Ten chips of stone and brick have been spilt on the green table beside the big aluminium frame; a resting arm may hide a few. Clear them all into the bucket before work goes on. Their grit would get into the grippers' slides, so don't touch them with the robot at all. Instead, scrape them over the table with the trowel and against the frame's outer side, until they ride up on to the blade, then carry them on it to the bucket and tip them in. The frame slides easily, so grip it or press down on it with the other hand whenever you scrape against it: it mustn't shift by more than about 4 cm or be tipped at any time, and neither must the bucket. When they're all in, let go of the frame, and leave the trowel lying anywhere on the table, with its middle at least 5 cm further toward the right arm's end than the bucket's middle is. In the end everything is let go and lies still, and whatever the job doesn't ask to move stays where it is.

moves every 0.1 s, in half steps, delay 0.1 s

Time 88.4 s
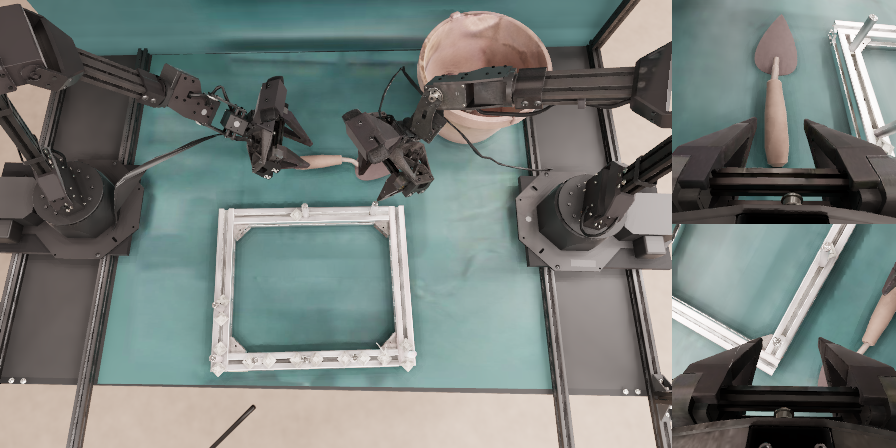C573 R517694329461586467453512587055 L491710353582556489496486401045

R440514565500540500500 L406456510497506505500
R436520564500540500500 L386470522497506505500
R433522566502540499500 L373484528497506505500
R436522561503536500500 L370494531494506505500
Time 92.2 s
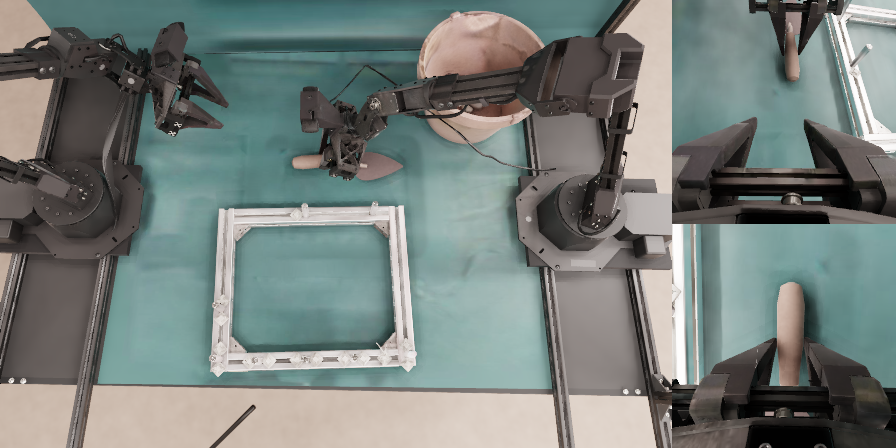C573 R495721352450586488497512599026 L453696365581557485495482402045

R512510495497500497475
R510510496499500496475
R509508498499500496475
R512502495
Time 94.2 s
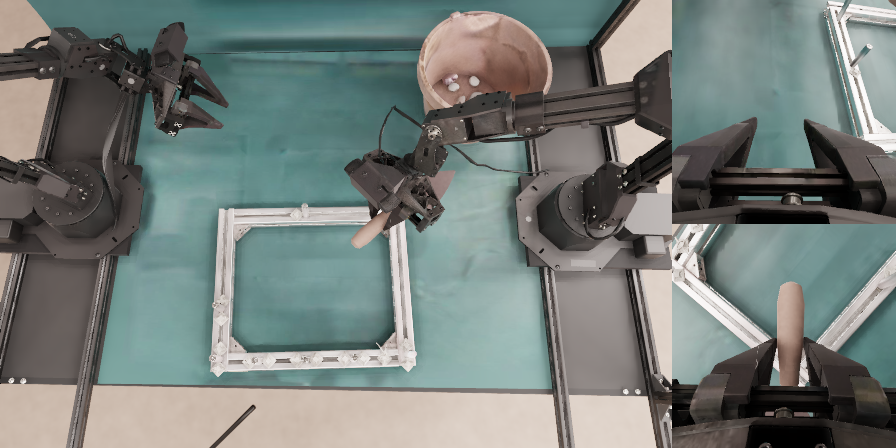C573 R524696309473587460432512572026 L453696365581557485495482402045

R616502386497446500490
R620504388497446500490
R623508388499446498490
R623516398497446497490
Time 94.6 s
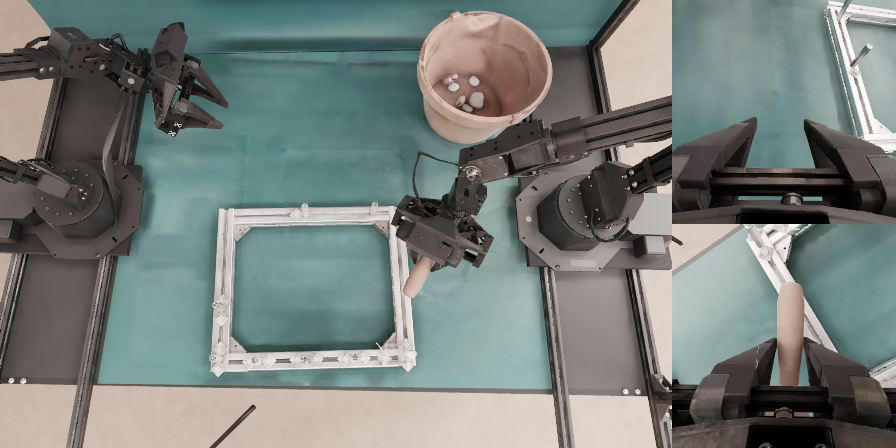C573 R543697291487587453412512546026 L453696365581557485495482402045

R623522407497446497490
R621532419497450497490
R620536428499452496490
R615540434500454497490
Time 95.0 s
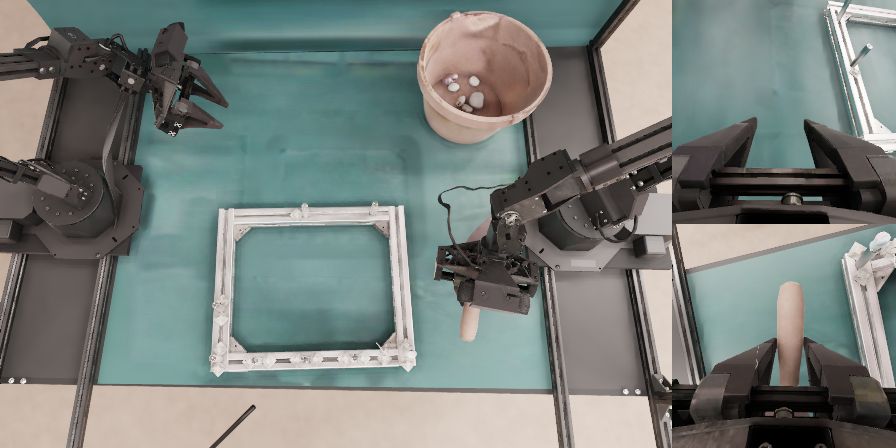C573 R563700276503587451402512516026 L453696365581557485495482402045

R615544440500456497490
R603548451500464497490
R592550460500470497490
R573550474499482496490
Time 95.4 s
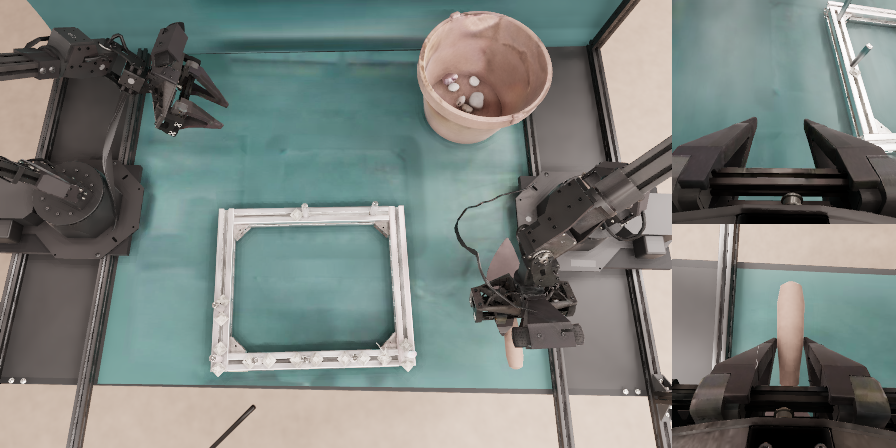C573 R581707266514587453401511491026 L453696365581557485495482402045

R559550483500490494490
R542540493503498495490
R531530497
R520518499
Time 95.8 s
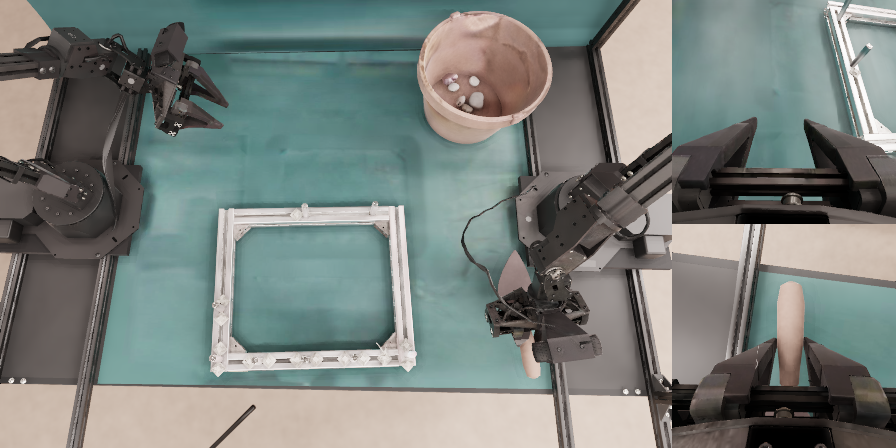C573 R589714263517587453402511486026 L453696365581557485495482402045

R517512501
R514510501
R514510501
R515508503
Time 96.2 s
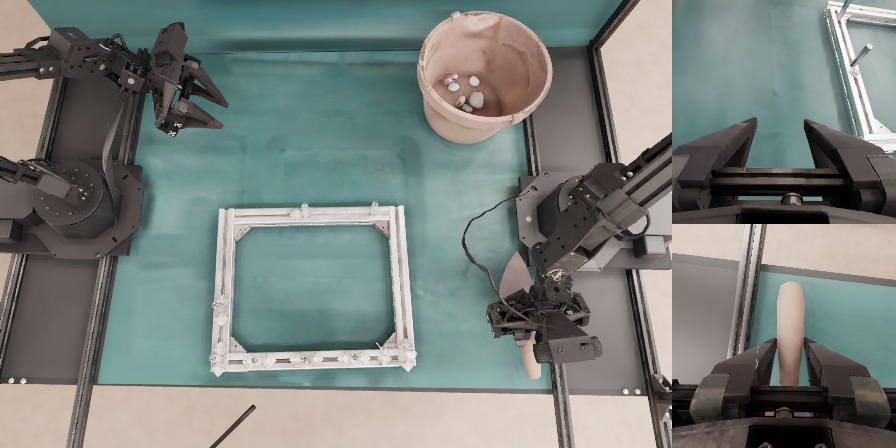C573 R589715263516587453402511487026 L453696365581557485495482402045

R514508501
R511506501
R507504502
R506502500
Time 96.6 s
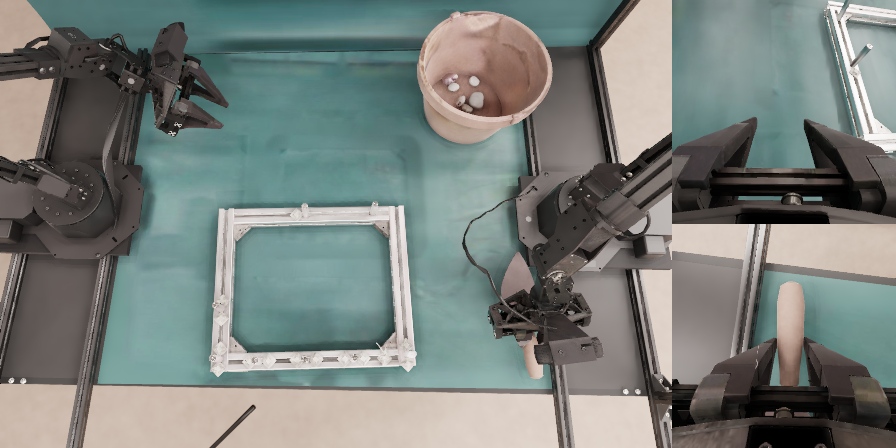C573 R590716263518587454402513486026 L453696365581557485495482402045

hold
hold
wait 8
R500504500
R502510499
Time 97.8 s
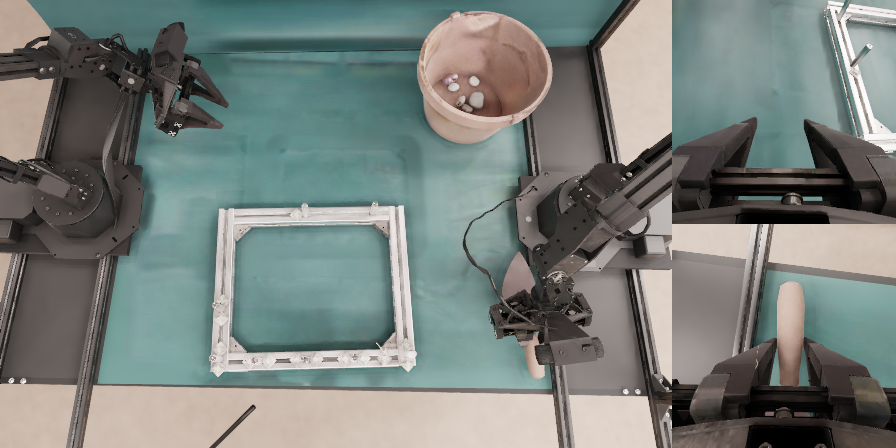C573 R591716263519587454402514485026 L453696365581557485495482402045

R503518495
R505526493
R505526496
R503520497
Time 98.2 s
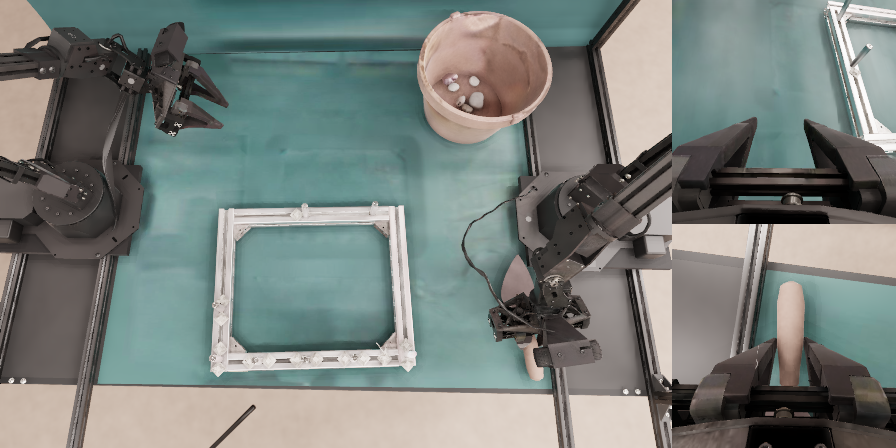C573 R591719263519587454402513485026 L453696365581557485495482402045

R499512498
R500510500
R498506501
R501508504
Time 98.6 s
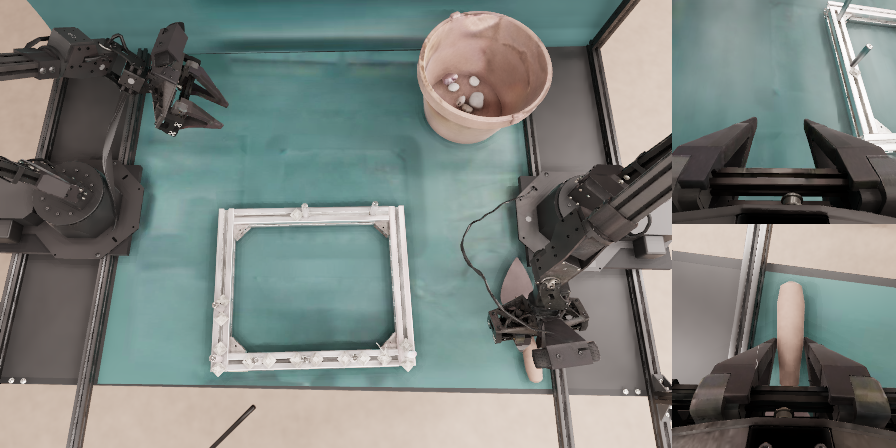C573 R592720262519586453402513485026 L453696365581557485495482402045

R500506503500500500517
R501506504500500500517
R502506506502500499514
R501504504
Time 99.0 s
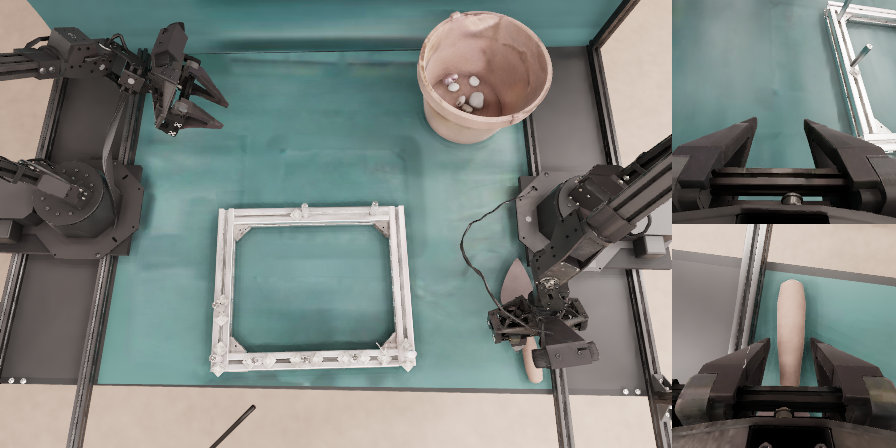C573 R592721262519586453402514485041 L453696365581557485495482402045

R497502503
hold
hold
R497492500
R498486501
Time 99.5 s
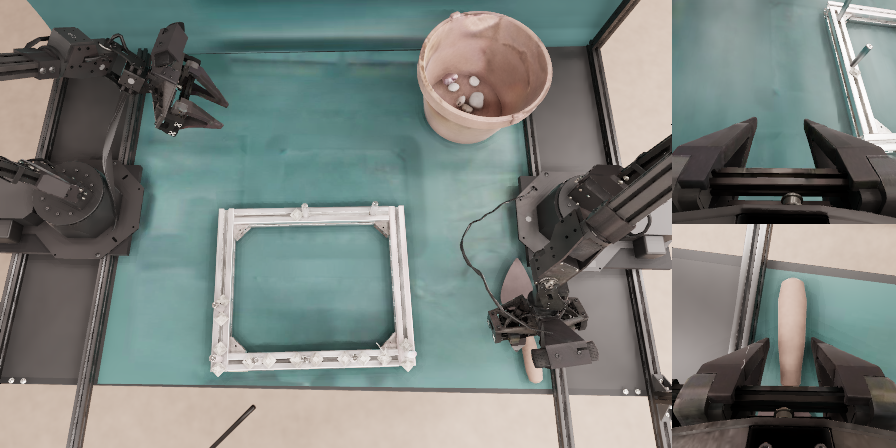C573 R592722262519587454402514485041 L453696365581557485495482402045

R497466500
R494448500
R484426500
R476412503
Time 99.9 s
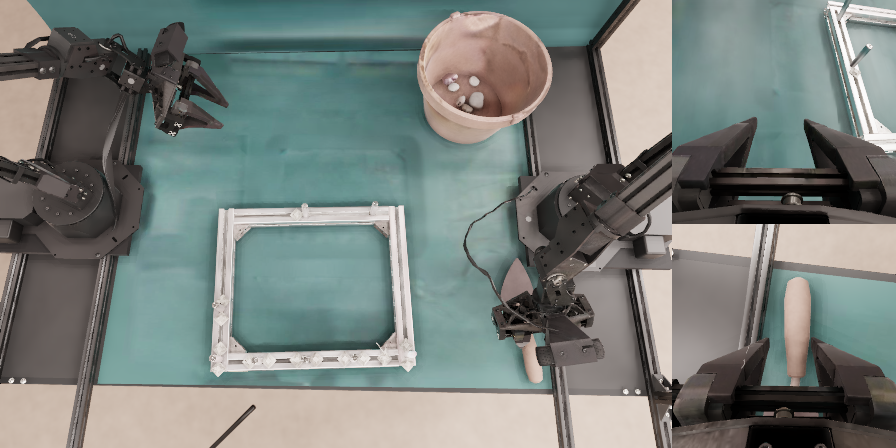C573 R593716263520587455402516486041 L453696365581557485495482402045

R468406506
R465404509
R471424506
R476444503
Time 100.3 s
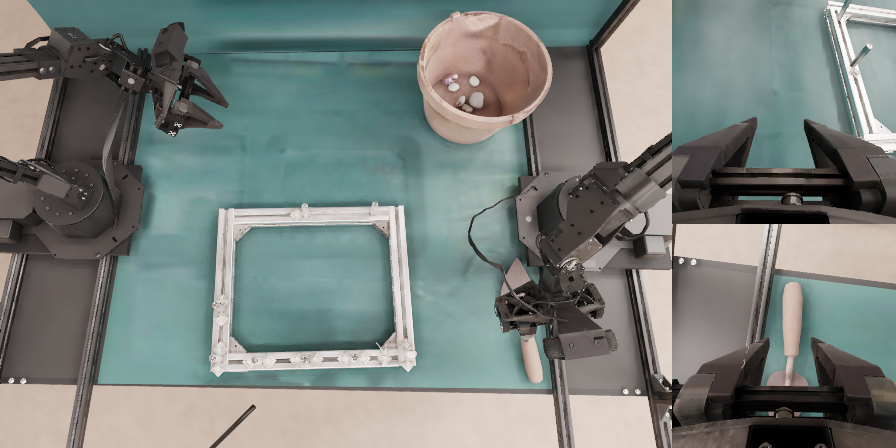C573 R589701266520587455402515485041 L453696365581557485495482402045

R485468497
R486480493
R488486492
R489488494
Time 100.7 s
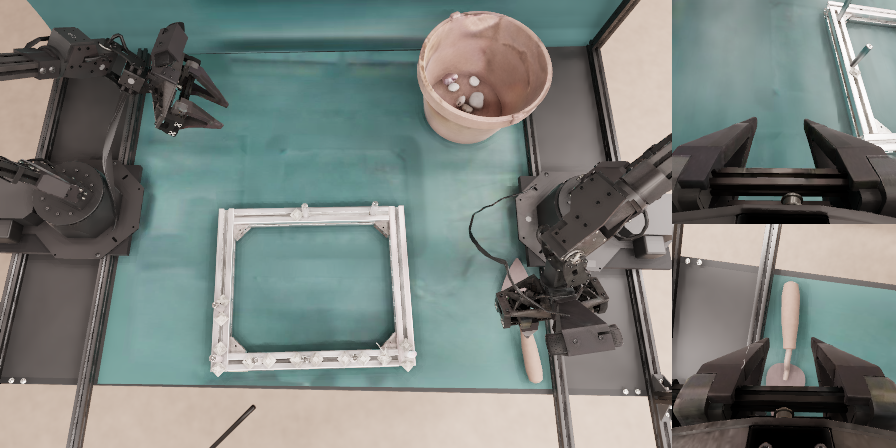C573 R588699266521587455402515485041 L453696365581557485495482402045

R491486492
R488488492
R492490494
R495496497
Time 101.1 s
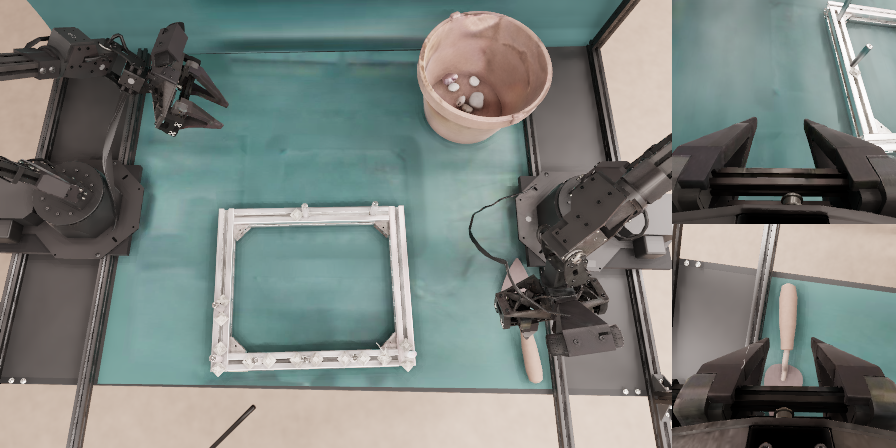C573 R587697266520587454402514485041 L453696365581557485495482402045

hold
hold
hold
hold
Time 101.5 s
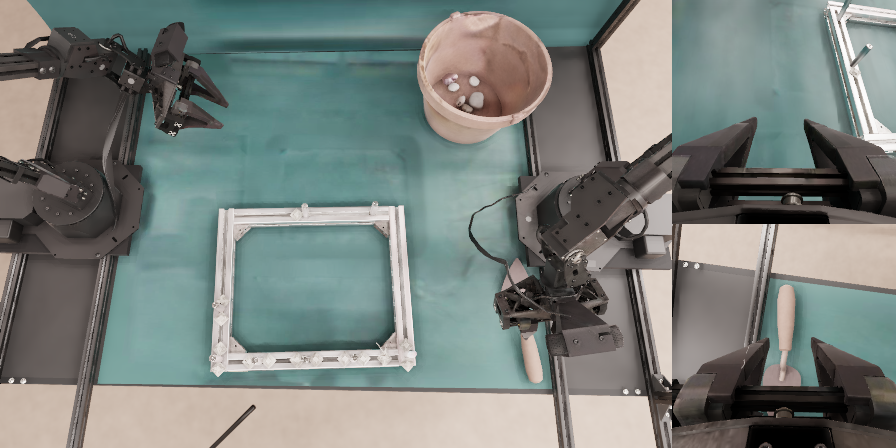C573 R587697266519587454402514485041 L453696365581557485495482402045

hold
hold
hold
hold
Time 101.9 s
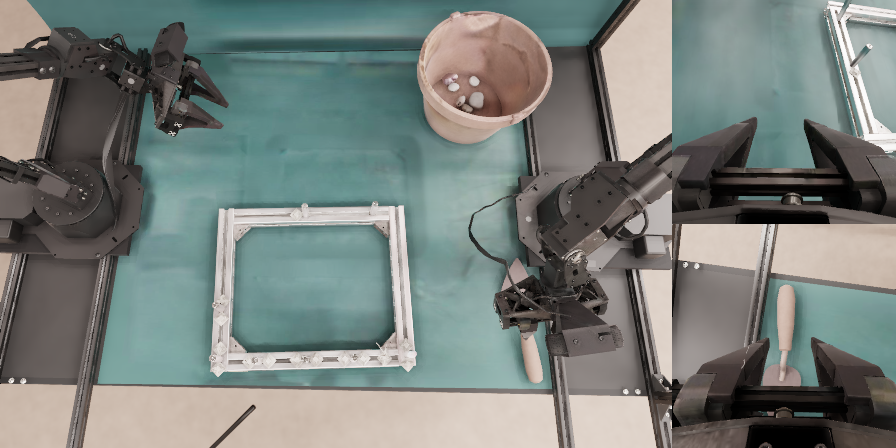C573 R587697266519587454402514485041 L453696365581557485495482402045

hold
hold
hold
hold
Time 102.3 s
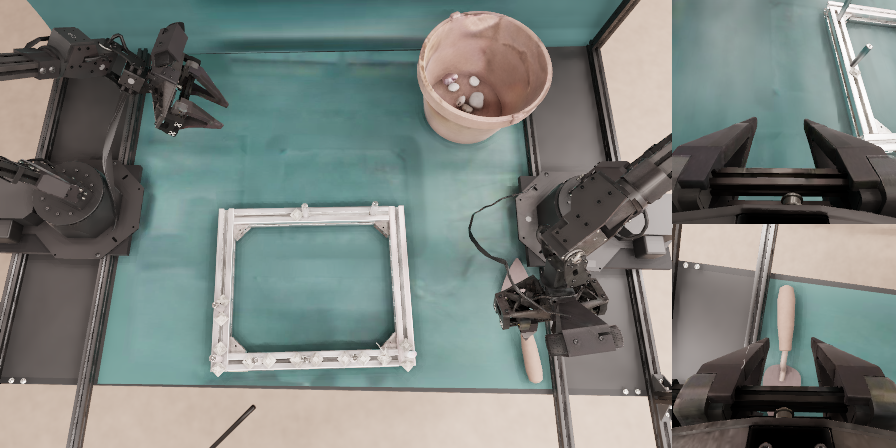C573 R587697265519587454402514485041 L453696365581557485495482402045

done
